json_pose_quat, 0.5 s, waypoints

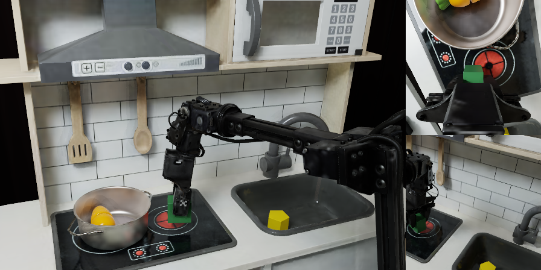R 355 108 52, 4 12 -99, 94 -35 -1, 25. Camera -193 332 420, 84 -40 -38, -42 -91 3
{"arm": {"position": [0.355, 0.108, 0.052], "rotation": [0.040, -0.820, -0.569, -0.049], "gripper": 0.025}}

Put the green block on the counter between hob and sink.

{"arm": {"position": [0.360, 0.054, 0.056], "rotation": [0.031, -0.875, -0.479, -0.056], "gripper": 0.000}}
